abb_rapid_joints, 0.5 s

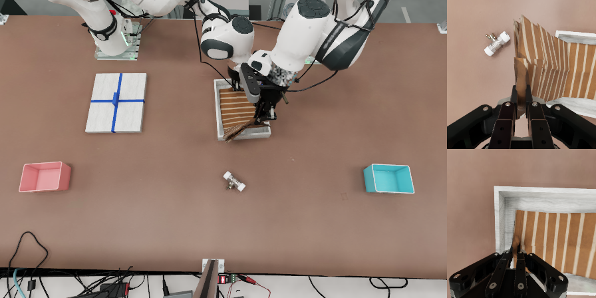R joints 39 43 32 -102 -32 135 -7, 238 74 25, -1 -1 -100, 100 9 -1, 12. L joints -9 6 -28 -124 5 149 37, 509 137 255, 28 -20 -94, -95 -22 -23, 12. Camera 837 30 933, -31 0 -95, -2 100 0
T_ROB_R: MoveAbsJ [39.0,43.3,32.5,-102.2,-32.4,135.0,-7.1], vmax, fine, tool0;
T_ROB_R: g_MoveTo 11.9;
T_ROB_L: MoveAbsJ [-9.1,5.9,-28.0,-123.6,5.2,149.1,37.2], vmax, fine, tool0;
T_ROB_L: g_MoveTo 11.9;

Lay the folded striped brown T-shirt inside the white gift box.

T_ROB_R: MoveAbsJ [39.4,43.3,32.4,-101.4,-32.5,134.8,-6.7], vmax, fine, tool0;
T_ROB_R: g_MoveTo 0.0;
T_ROB_L: MoveAbsJ [-8.7,3.5,-28.0,-126.2,4.9,149.5,37.0], vmax, fine, tool0;
T_ROB_L: g_MoveTo 0.0;
